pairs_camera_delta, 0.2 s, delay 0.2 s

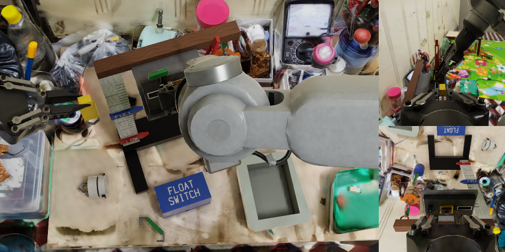R -14 -65 814, -17 -18 97, -95 29 -11, 30. L -154 -35 733, 86 -12 50, 32 88 -34, 12. Camera 1148, 0 -36 -93

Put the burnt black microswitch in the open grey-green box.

R: position x=-1 y=-2 z=-6 grip=-30 | L: position x=+0 y=+0 z=+0 grip=-12
